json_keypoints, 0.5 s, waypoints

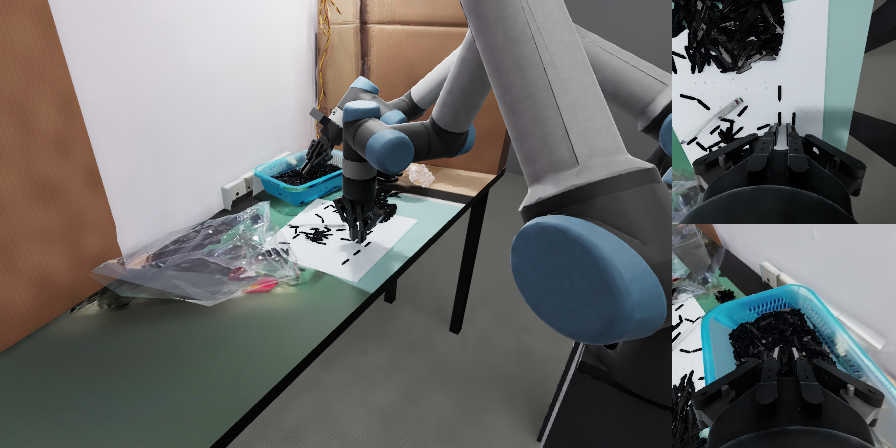R 857 -67 60, 33 55 -77, 85 -53 -1, 19. L 554 110 31, 0 0 -100, -100 0 0, 14. Camera 87 813 549, 52 -69 -50, -80 -60 0
{"right": {"points": [816.8, -132.3, 151.8, 840.4, -56.6, 59.7, 873.4, -77.2, 59.4]}, "left": {"points": [553.9, 109.2, 151.0, 536.7, 109.7, 31.0, 570.6, 109.6, 30.9]}}

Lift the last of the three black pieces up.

{"right": {"points": [816.6, -132.3, 151.7, 840.4, -56.7, 59.6, 873.3, -77.3, 59.3]}, "left": {"points": [556.8, 108.2, 142.4, 540.5, 108.4, 22.3, 574.4, 108.1, 22.5]}}
